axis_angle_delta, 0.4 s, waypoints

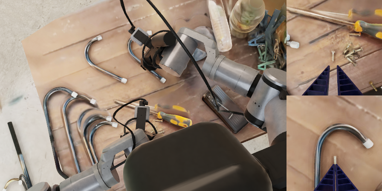R 449 -122 20, 37 24 -90, 53 -85 0, 4. L 191 -2 53, 22 -10 -97, -41 -91 0, 16. Camera 136 16 1193, 16 -6 -99, -36 -93 0

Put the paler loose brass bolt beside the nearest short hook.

right position: 0.0 0.3 0.1; rotation: 0.87 -0.13 0.48 0.3; gripper: 0.0
left position: 0.1 0.0 -0.1; rotation: -0.10 -0.03 0.99 0.1; gripper: 1.5
